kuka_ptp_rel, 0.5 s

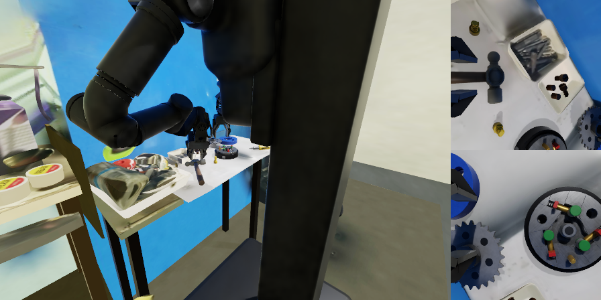R joints 89 -120 -49 -109 23 1 47, 351 -282 67, 6 0 -100, 52 85 3, 63. L joints -15 40 -68 -129 74 47 66, 220 15 69, 44 -24 -86, -57 -82 -6, 35. Camera -402 537 393, 62 -70 -35, -75 -66 0

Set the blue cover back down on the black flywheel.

R: PTP_REL {A1 -3.17, A2 -0.38, A3 3.38, A4 16.88, A5 0.78, A6 -20.42, A7 -7.08}
R: GRIP(64.2)
L: GRIP(35.5)
